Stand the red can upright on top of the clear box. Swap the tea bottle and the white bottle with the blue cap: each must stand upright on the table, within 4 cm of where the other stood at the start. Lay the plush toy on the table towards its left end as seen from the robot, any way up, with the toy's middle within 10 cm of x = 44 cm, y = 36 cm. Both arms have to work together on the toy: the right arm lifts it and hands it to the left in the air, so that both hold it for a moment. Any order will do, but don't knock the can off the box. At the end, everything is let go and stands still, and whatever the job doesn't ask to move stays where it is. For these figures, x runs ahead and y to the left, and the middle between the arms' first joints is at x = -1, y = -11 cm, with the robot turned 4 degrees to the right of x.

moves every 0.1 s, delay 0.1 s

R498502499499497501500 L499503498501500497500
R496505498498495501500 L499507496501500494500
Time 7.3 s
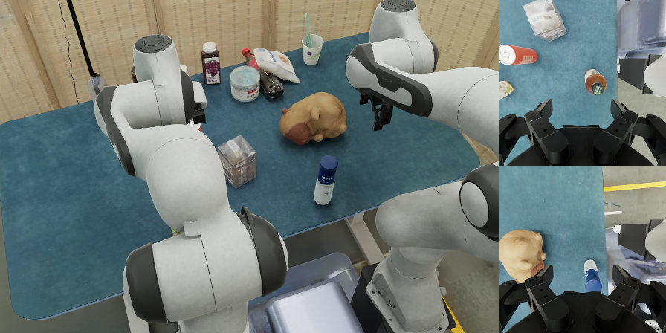C553 R575748478501600501525501403085e606663364 L454746448499600501527501404085e485663332

R491509496496490502500 L497514492503501489493
R487514494494486503500 L497521488504501484493
R482520492491481505500 L498529485505502479487
R478525490489479507500 L498533482506502475494
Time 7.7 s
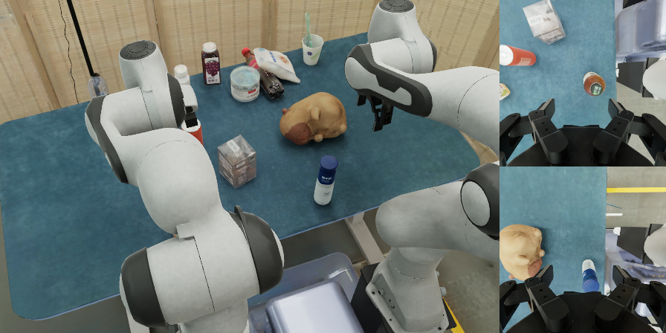C553 R573749478501600499536499407085e606662366 L452750445511599503527500404078e483663331

R476528489488477508500 L499535482507502473488
R475528489488476509500 L499535482508502473494
R475528490488476509500 L499535484508502473488
R475527491489476510500 L499536486507502473493
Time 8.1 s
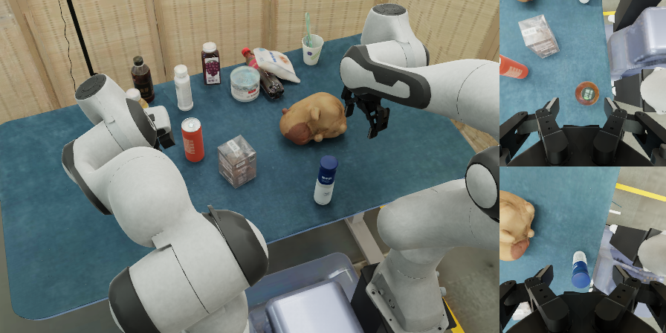C553 R568756474495599488557493418085e608660373 L450759438537593510526500403066e478663330

R474526492490477511500 L500527493505501481494
R474525493490477511500 L500519499502501489500
R475523494491478511500 L502511503500501495500
R478521495492481510500 L504506506
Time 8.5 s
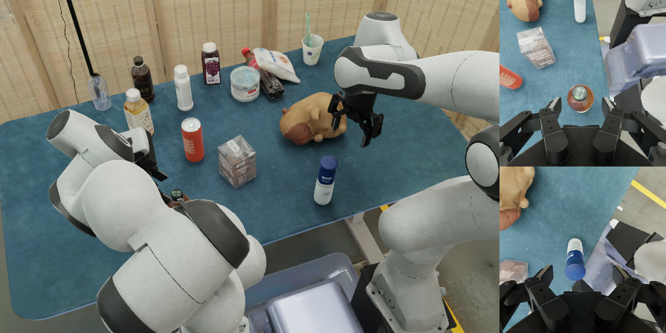C553 R562763471490597478575493435085e609657380 L449765435550586513525500403060e474663332

R480518497493484509500 L503504506
R485512499495489506500 L502504505
R487510500496491506500 L501504505
R487509500496492506500 L501504505
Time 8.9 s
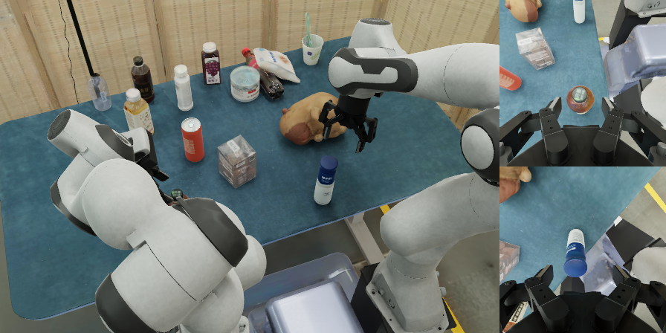C553 R559767470488595472584495446085e608656386 L450765435550585513525500403060e474662332

R487509499496492506500 L501504505
R487510499496492506500 L501504505
R487510499496493506500 L501504505
R487510499496493506500 L500504504
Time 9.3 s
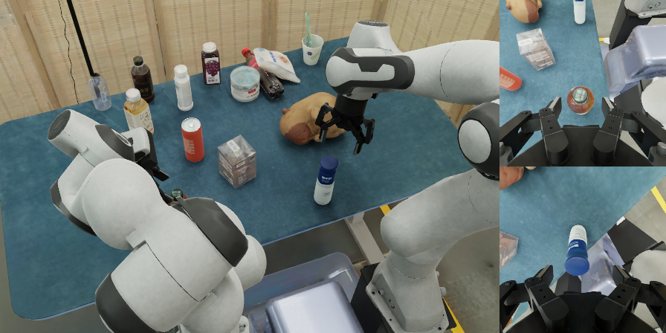C553 R557768469486594469588498453085e607656389 L450765436551585514525500403060e474662333

R490508500497495504500 L499504503
R491506501498497503500 L499502502
R492505502498498503500
R493504502498499503500
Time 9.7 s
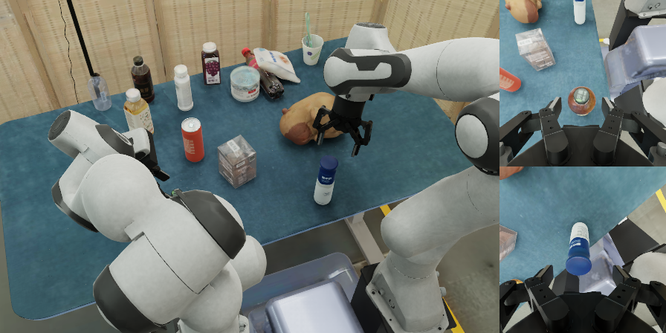C553 R556770469486594468590499456085e607655391 L450766436552585513524500403060e473661335

R494503502498499502500 L500498500
R494503502 L500498500
R494503501
R494504501
R494504501
R494504501
R494504501
R494504501
R495503501
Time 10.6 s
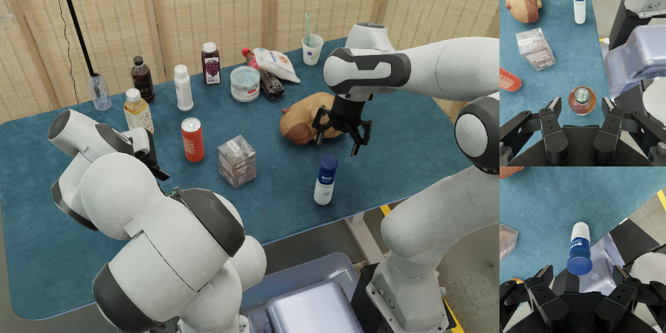C553 R555770469485593467590499457085e606655392 L450766437551585513524500403060e473661335

R496503502
R498501501
hold
hold
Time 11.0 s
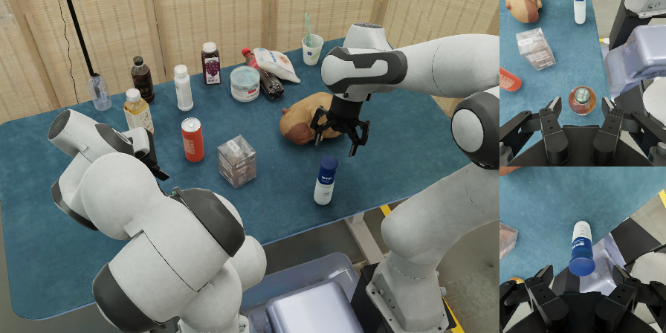C553 R554771469485593466590499457085e605655393 L450766437551585513524500403060e473661335

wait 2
R498506498 L505506500
R497512496 L509512500
R497521493 L513520501
R497527490 L515525502
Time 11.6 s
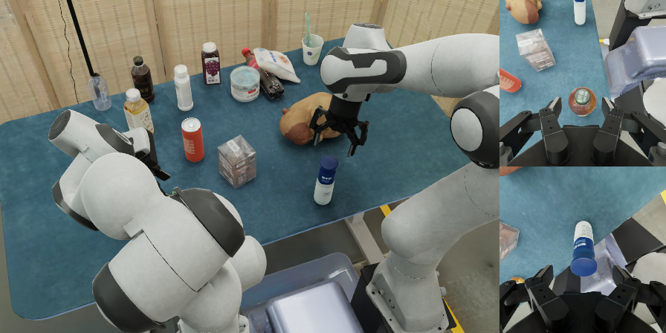C553 R553772469484593466590500457085e605655395 L451767437552584513524500403060e472661335

R498529488 L514526502
R499521490 L509521501
R500517491 L505517500
R499514492 L503514501
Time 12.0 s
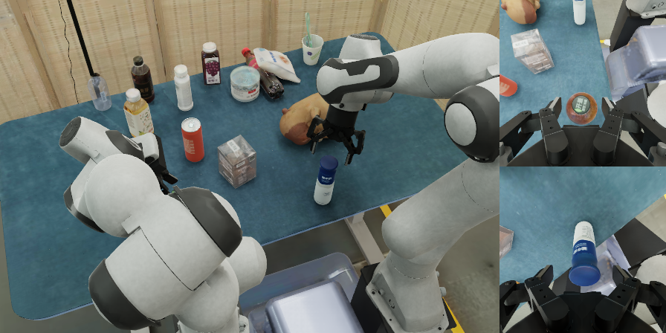C553 R552779467484593466590499457085e603655397 L455772437552584513524500403060e472661336

R499513492 L502513501
R499514491 L503513501
R500513491 L503513500
R500513492 L502512500
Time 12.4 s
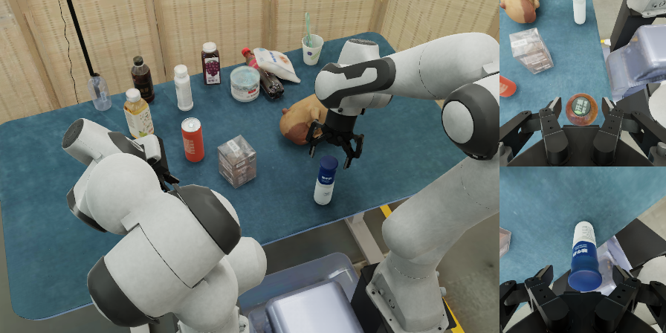C553 R552781466484593466590500457085e602654398 L456773438552584514524500403060e471660336

R500512492 L501510500
R499511493 L500509500
R500509493501500500460 L500509500499500501460
R500506494501500500460 L500508500499500501460
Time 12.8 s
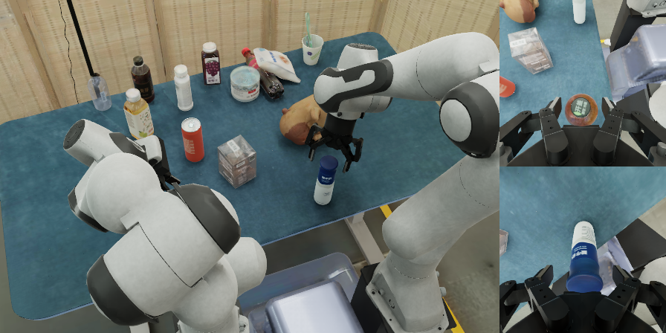C553 R551784466484593466590500457083e602654399 L456773438552584513524500403059e471660337

R500505494501500500460 L500508500499500501460
R500504495500500500460 L500508500499500501460
R500504495500500500460 L500509500499500501472
R500503495500500500460 L500509500499500501472
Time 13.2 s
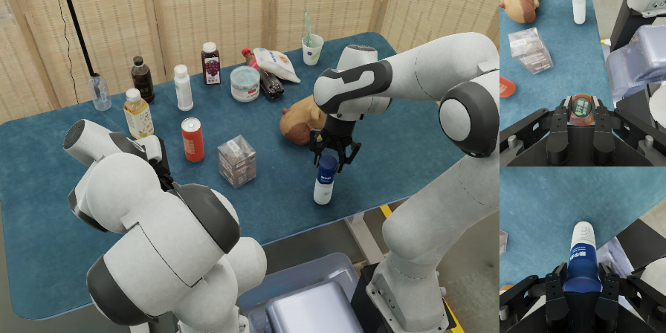C553 R551784466484593466590500457046e602654400 L456773438552584514525500403028e471660337

R501503495500500500460 L500509500499500501472
R501503495500500500460 L500509499
R501503495 L500509499
R501503495 L500508499
R501503495 L500508499
R501503495 L500508499
R501503495 L500508499
R501503495 L500508499
R501503495 L500508499
R501503495 L500508499
R501503495 L500508499
R501503495 L500508499
R501503495 L500508499
R501503495 L500508499
R499494495 L500501499
R498486496 L500493499
R488470494 L498477499
R478456493 L496461498
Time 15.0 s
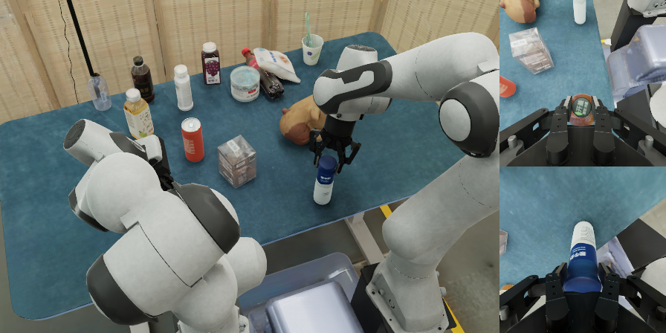C553 R551784465484593466590499457046e602654399 L456773438552584513524500403028e471660337

R465455491 L490448496
R456459491 L483439495
R452468489 L478436492500498502490
R463478490 L481447490500497503490
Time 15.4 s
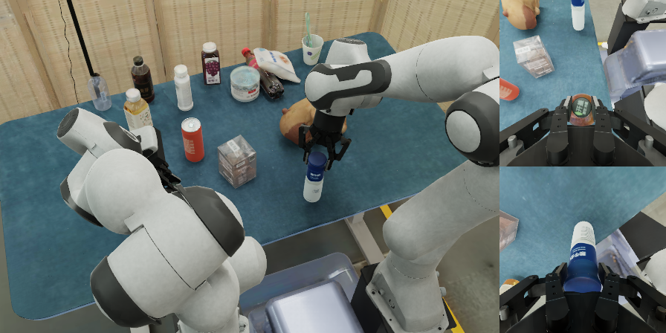C553 R540776462483593466591501458046e603654396 L454763439554583512522500403028e473661335

R464483491 L478452486499497503490
R462487492 L475455483499498503490
R456489492 L471453481498498503490
R461491496 L473458482499498503490
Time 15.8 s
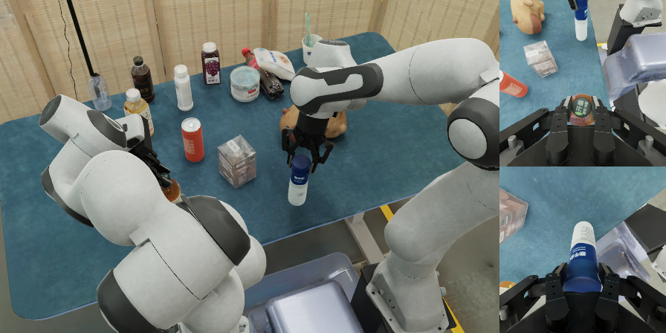C553 R529773457483592466591501458046e601654396 L448754437554583512522500402028e475662333

R458493496 L471457482499497503490
R456494497 L469456480499497502490
R451494496 L467454478499498502490
R458493498 L471459479499498502490
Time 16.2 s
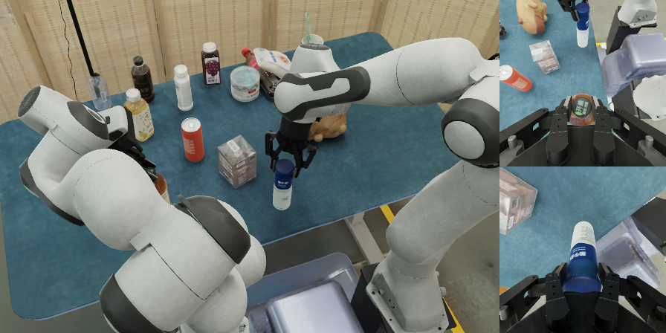C553 R518774453483592466591501458046e598654398 L441746435554583513523500403028e475662332

R456493497 L470459479499499503490
R453493496 L469459479499499503490
R449493495 L466457477
R456493496 L470462479
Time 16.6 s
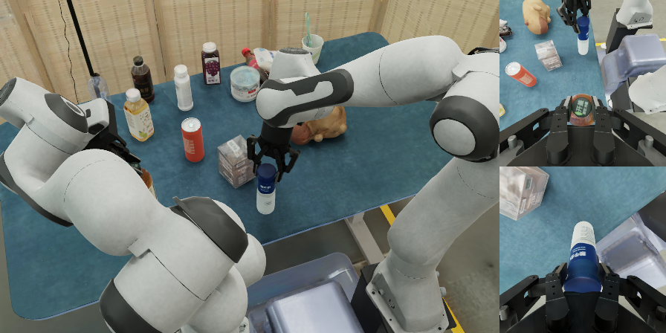C553 R507774450484593466591500458046e592654402 L434737432553584514524501403028e474663332

R455493496 L468462478
R453493496 L466462478498500502490
R448492495 L463460477497500502490
R455492496 L467465480497500502490
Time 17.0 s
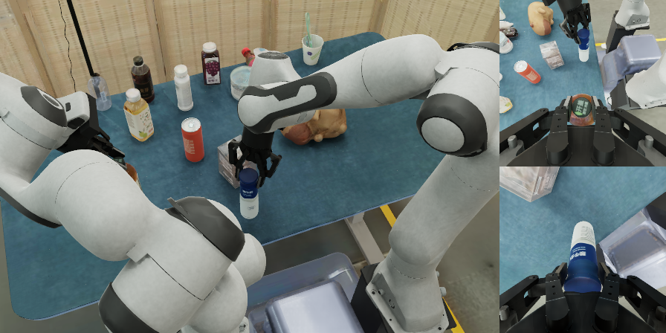C553 R496774447484593466591500458046e587655405 L427729429553583516525502403028e474662332

R453492495 L475474483496500502490
R451493495 L484483486496501502490
R447492494 L490488487496501502490
R454492496 L493490487497501502490
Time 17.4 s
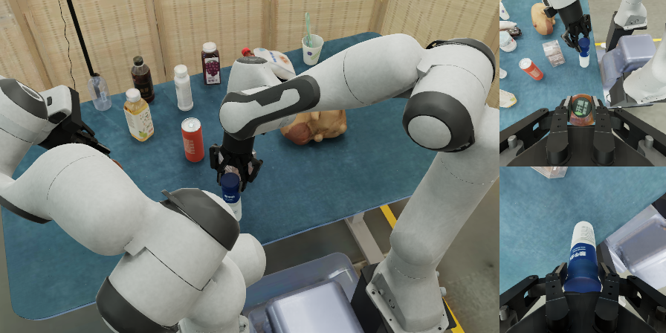C553 R484775443484593466591500458046e580656408 L422725428553584515525502403028e472661334

R453494495 L494489487497501502490
R452496495 L494488487497500502490
R449497495 L494487487497500502490
R455497496 L494487487497500502490
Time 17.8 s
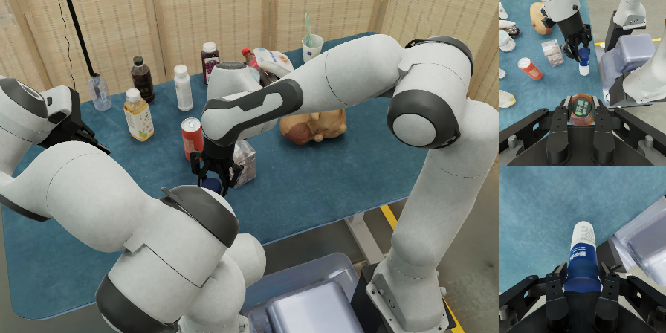C553 R473776440484592465591500458046e574659412 L422725428553584515525502403028e472661335

R459499498 L494487487497500502490
R465501500 L494487487497500502490
R469501502 L494487487497500502490
R473500503 L494488489
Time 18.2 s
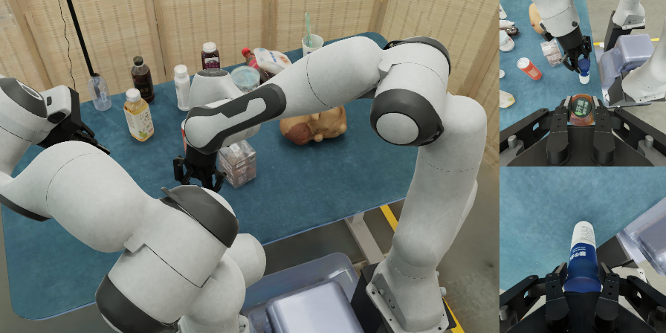C553 R464779437484592464591500458046e567661415 L422724427553584513524500403028e472661335

R476498504 L496491492
R479496505503501499490 L498495495
R481494505503501499490 L500499497
R482494506503501499490 L501500497
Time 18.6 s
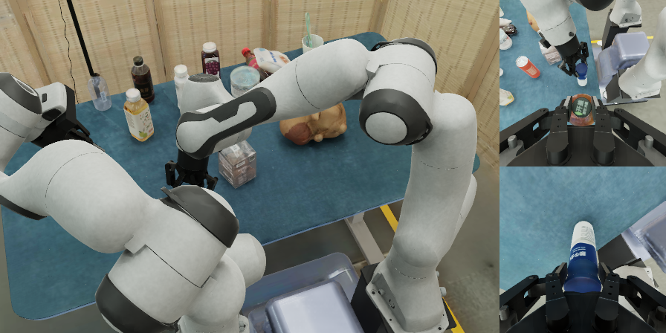C553 R459781435483592463591500458046e564663417 L420722426552585512523500403028e472661335

R483494506503501499490 L501500497
R484494506503501499490 L501500497
R486494507503501498490 L501500497
R488492507503501498490 L501500497
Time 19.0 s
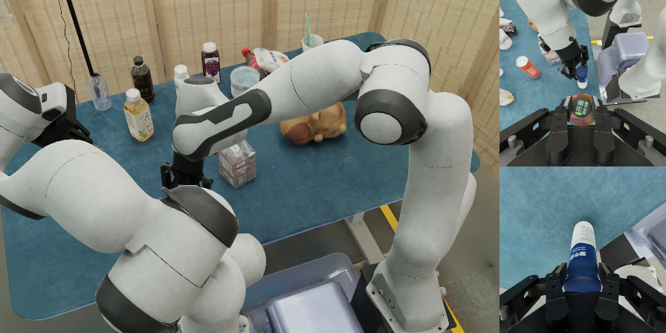C553 R457782434483591463591500458046e562664417 L420722425552585512523500403028e472661335

R490491508504501498490 L501500498
R492490509504501498490 L501500498
R493490509504501498490
R493490509504501498490 L502500499
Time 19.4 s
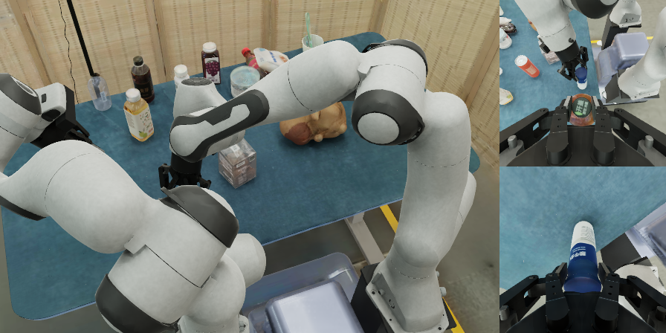C553 R456782434483591463591500458046e561665418 L420722425552585512524499403028e472661335

R494490509504501498490 L502500499
R494490509504501499490 L502500499
R494491509504501499490 L502500499
R491495510504501498490 L502500499
R490500510505501498490 L502500499
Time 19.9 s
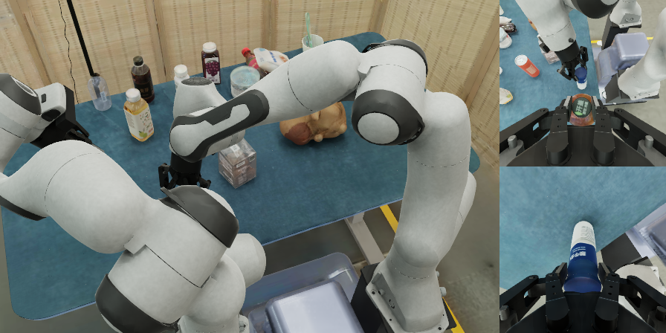C553 R456782434483591463590500457046e561665418 L420722425552585512524499403028e472661335

R488503510505501498490 L502500499
R488505511505501498490 L502500499
R489503510504501498490 L502500499
R490503510504501498490 L502500499
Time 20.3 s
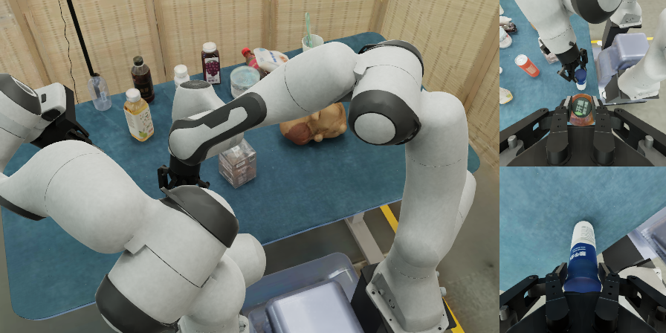C553 R455784435483592464590500457046e560666418 L420722425552585512525499403028e472661335

R491503510504501498539 L502500499
R492503510504501498539
R492503510504501498539
R492502509504501498531
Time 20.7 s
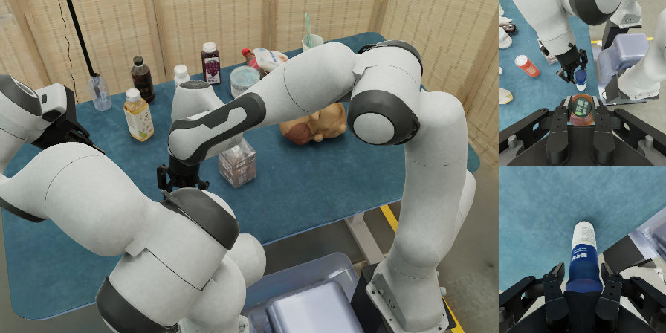C553 R454785435483592464590500456066e559666419 L421722425552585513525499403028e473662334

R493499509504500498519
R493496509504500498507
R494495509504500498500
R494495509504500498500
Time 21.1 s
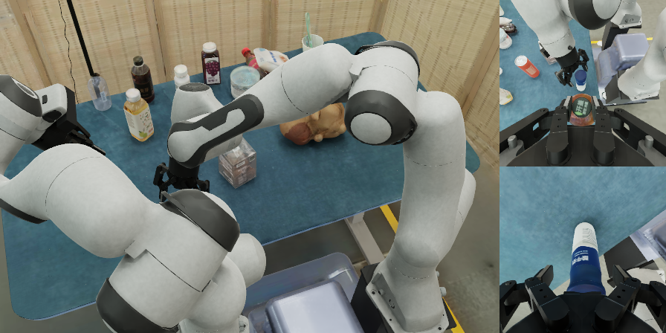C553 R454786435483592465590500456085e558667419 L421722425552585513525499403028e473662334

R494495509504500498500
R494495509504500498500
R494495509504500498500
R495496509503500498500
R495496507503501498500
R498490504
R500483503
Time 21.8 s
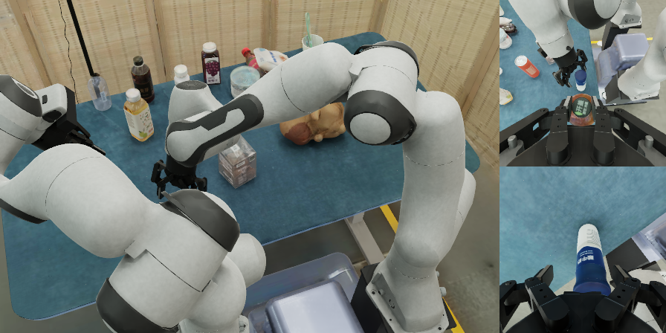C553 R452785437483593467590501456085e558667419 L421722425552585513525499403028e473662334

R501469502
R503456502
R505456501
R514453508502499499500
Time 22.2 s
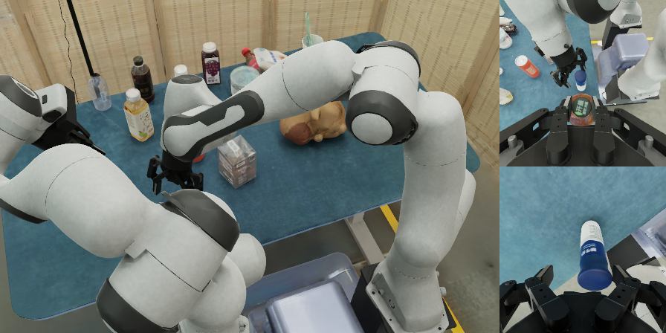C553 R450778437483593467590501456085e560665418 L421722425552585513525500403028e473662334

R522454515504498498500
R529455521505498498500
R536463529507497498500
R542471533508497498500
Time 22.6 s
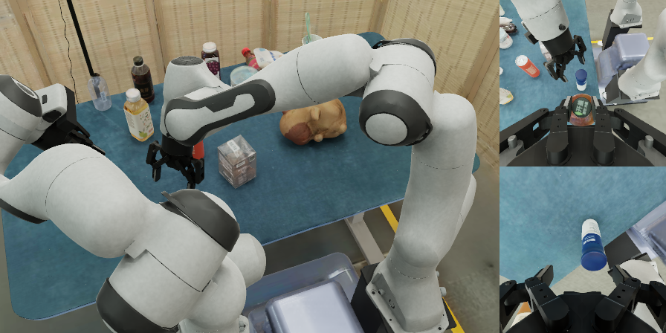C553 R453766441483594469590502457085e565662416 L421722425552585513525500403028e473662334

R547480535509496498500
R541489526507496498500
R544491525507495498495 L504500502
R546491526508494498495 L509500504
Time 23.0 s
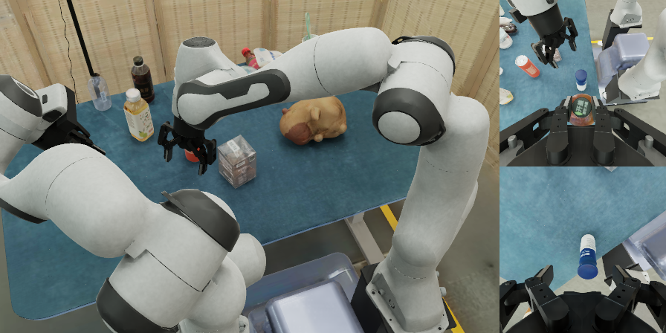C553 R461762450484596476591505459084e571660414 L421722425551585513525500403028e473662334

R549489530509494498495 L514500505
R543489524507495498500 L513500504
R544488524507495498500 L521499505
R546488525508494498500 L528498506
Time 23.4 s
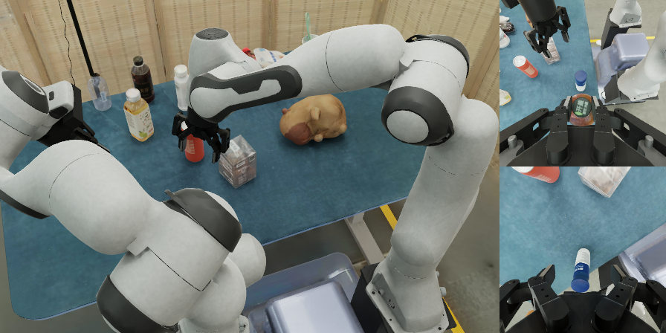C553 R469760459486597482592507462079e575658412 L423723426551586510524497403028e473662333

R549488529509494498500 L535497508503499499490
R543490522507495498500 L531496507504499498490
R544490523507495498495 L537496509505499497490
R545490525508494498495 L543495511505498497490
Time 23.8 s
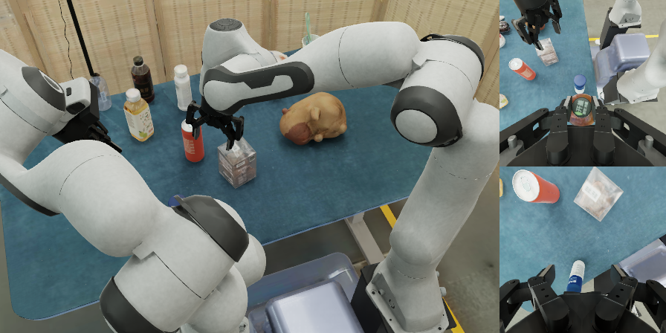C553 R478758467487598488594508466079e579657411 L431723428549587509523497403028e475663331

R549489529509494498495 L550495513505498497490
R542490522507495498500 L542495511504499497490
R542490523507495499500 L544495511504499496490
R543490524508494498500 L545495511504498496490
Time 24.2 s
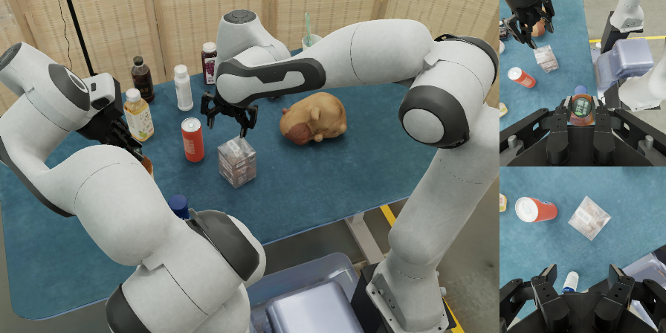C553 R486756475489599493595509470074e583656409 L442723432549587509523497403028e478665328

R547490528509494498500 L549495514505498496490
R540491522508495499500 L541495511505499496490
R541491523508495499495 L543495511504499496490
R542490524508495498495 L546495512504499496490
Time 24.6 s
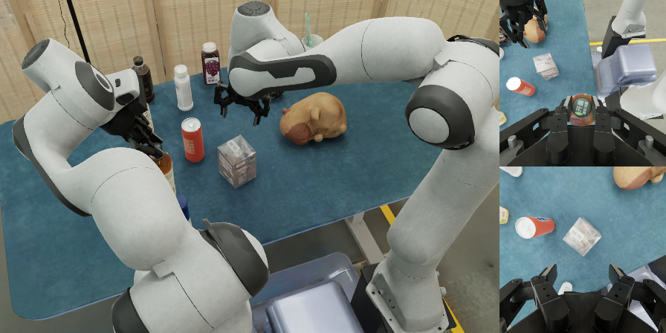C553 R495754483490600499596509474074e586655408 L452724435548587509524497403028e480666325

R546489528509494498500 L551495515504499496490
R539491521507495498500 L543495512504499496490
R541491522507495498500 L544498511504499496490
R542491523508495498500 L545501511504499495490
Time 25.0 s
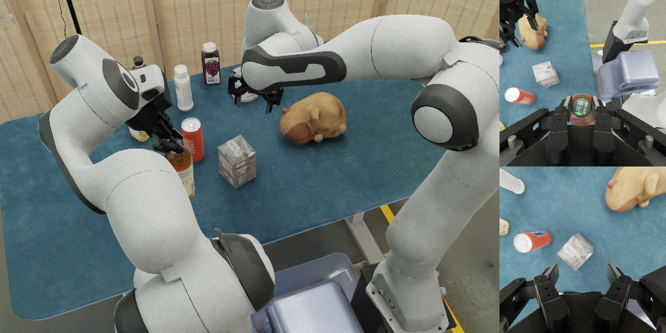C553 R503752492492600505597509478069e589655407 L463725438548587509524497403028e482668323

R545490527509494498500 L549503513504499495490
R539492520507495498500 L541501510504499495490
R540491520507495498500 L542504510503500496490
R541490521508495498500 L543505510503499495490
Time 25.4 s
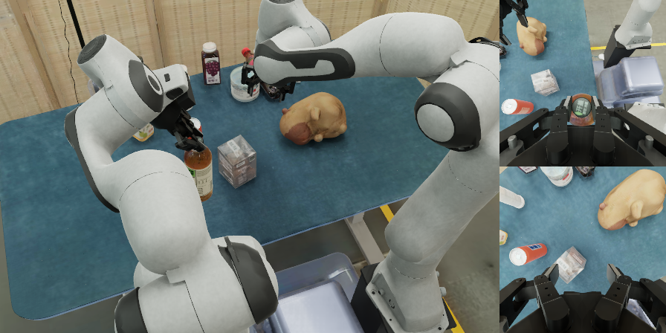C553 R512750500493599511598509482069e591655406 L474728442548587510524498403028e482668322

R545489525509494497500 L547508512504499495490
R539491518507495498500 L539505509503499495490
R540491519507495498493 L539508508503499496490
R541491521508495497493 L540509509503499495490
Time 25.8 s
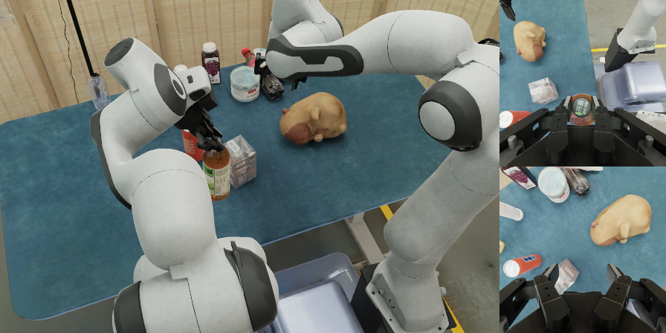C553 R520747509494598518599509486069e593655405 L484732445548587510524498403028e482669322

R545490525509494497494 L545512511503499495490
R538492518507495497500 L537509509503499495490
R539492518507495497500 L538510509502499495490
R540491519507495497500 L539511511502499495490
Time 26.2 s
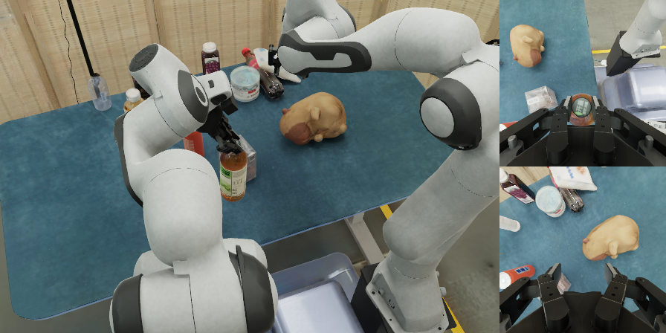C553 R529746517495597524599508490062e594654405 L494737447548587511524499403028e481668322

R543490523508494496500 L544514513502499495490
R538492517506495497500 L536511511501500495490
R539491518507495497496 L537513512500500496490
R539491520507495496500 L538514515500500495490
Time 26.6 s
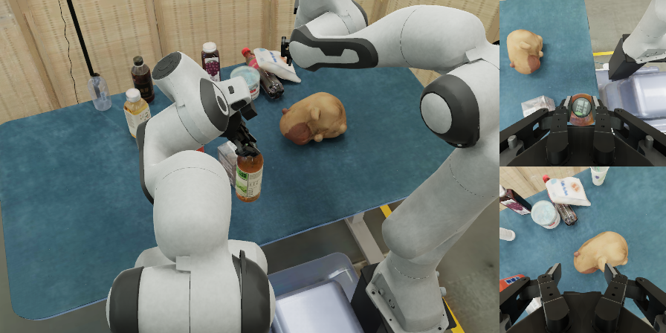C553 R537744525496595530600506494062e595654406 L504742449548587512524501403028e480668323

R543490524508495496500 L543517518500499495490
R536492517506496496500 L537513515499499495490
R537492519506496496500 L538515515499499496490
R537492521507495496500 L539515516499499496490
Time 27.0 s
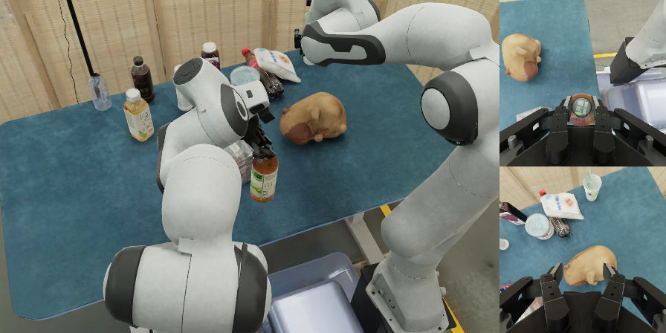C553 R546741533497593536600504497058e596655406 L513748452548587513524501403028e479665328

R540491527508494496500 L544517518500499495490
R535494521506496496500 L536513514499500495490
R525498513503497496500 L538515515499500496490
R515501505501498497500 L540515517499499496490e504485539
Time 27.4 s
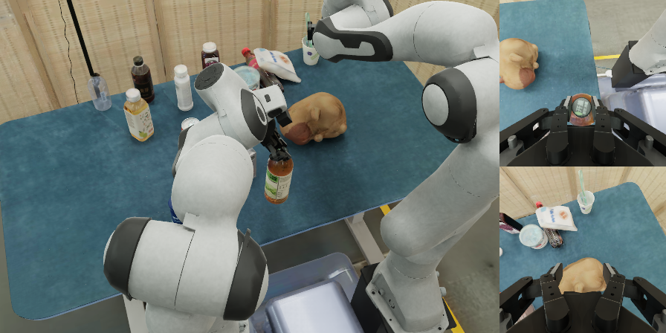C553 R555739539498591542600502500058e597655407 L522754454548587513523501403028e479661334

R508501502501498497500 L546516520499499496490
R507501502501498498500 L538511517499499496490
R507500501501498498500 L539512518499500495490
R507500501 L541514520499499495490
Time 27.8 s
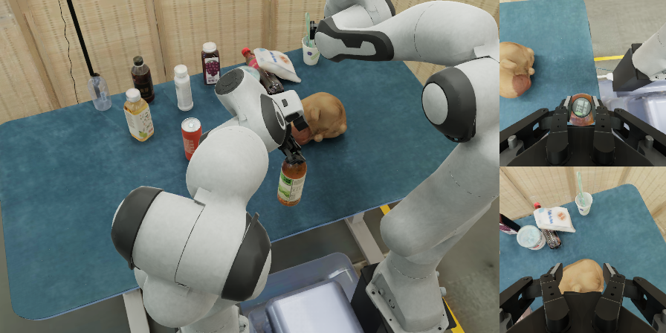C553 R555739540498591542600502500058e597655407 L532759457548587513524501403028e480658343

R507501501 L543515521499499495490
R507501501 L538513518499500496490
R508501501 L535512517499500496490
R508501501 L531510516499499496490
